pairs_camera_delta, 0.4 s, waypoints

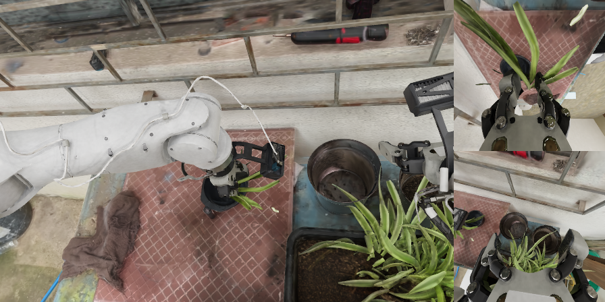R 305 -26 534, 5 -43 90, 95 -25 -17, 120. L 20 78 755, 29 47 84, -10 88 -46, 25. Camera 872, -25 -47 -85

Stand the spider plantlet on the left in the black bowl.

L: position x=-38 y=-23 z=+77 rotation rx=+0.2 ry=-0.5 rz=-0.1 grip=-3
